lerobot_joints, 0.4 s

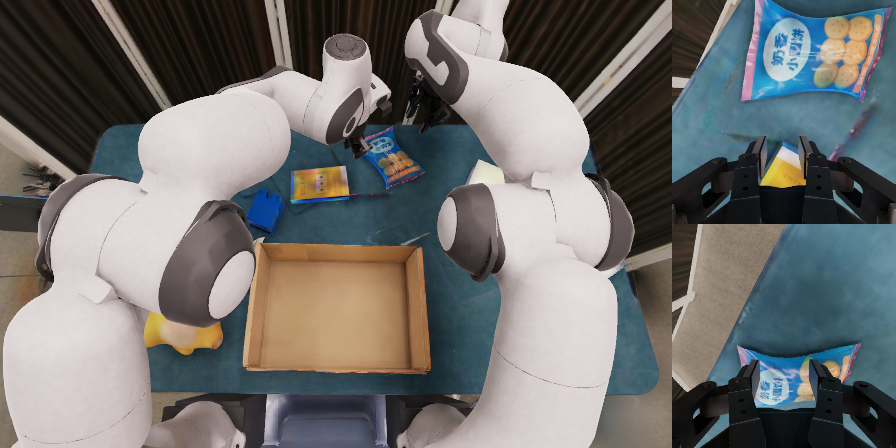R joints -3 56 1 -60 12 107 7, 739 -231 96, -14 22 -97, -85 -53 1, 45. L joints -16 42 -11 -89 6 134 -20, 653 -63 94, 5 -7 -100, -80 -60 1, 30. Camera 150 -27 874, 36 0 -93, 1 -100 0
{"right_j1.pos": -3.2, "right_j2.pos": 56.1, "right_j3.pos": 1.3, "right_j4.pos": -60.4, "right_j5.pos": 11.5, "right_j6.pos": 107.4, "right_j7.pos": 6.7, "right_grip.pos": 52, "left_j1.pos": -16.0, "left_j2.pos": 42.1, "left_j3.pos": -11.2, "left_j4.pos": -88.7, "left_j5.pos": 6.4, "left_j6.pos": 134.4, "left_j7.pos": -20.0, "left_grip.pos": 35}

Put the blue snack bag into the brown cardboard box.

{"right_j1.pos": -3.5, "right_j2.pos": 59.9, "right_j3.pos": 1.7, "right_j4.pos": -54.1, "right_j5.pos": 11.2, "right_j6.pos": 104.6, "right_j7.pos": 5.7, "right_grip.pos": 53, "left_j1.pos": -17.2, "left_j2.pos": 44.5, "left_j3.pos": -10.3, "left_j4.pos": -84.9, "left_j5.pos": 6.5, "left_j6.pos": 133.2, "left_j7.pos": -21.7, "left_grip.pos": 35}
